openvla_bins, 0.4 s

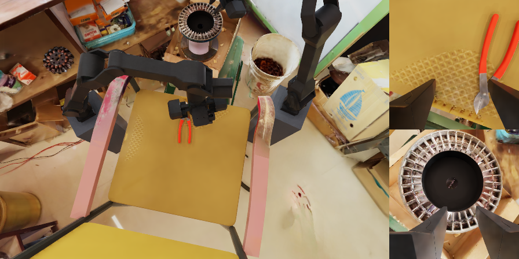R 66 -416 765, -45 26 86, -40 -92 7, 32. L 12 -54 801, 5 37 93, -98 18 -2, 58. Camera 903, 0 -25 -97

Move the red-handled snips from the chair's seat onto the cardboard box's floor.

128 128 128 128 128 128 94 100 134 127 195 125 164 176
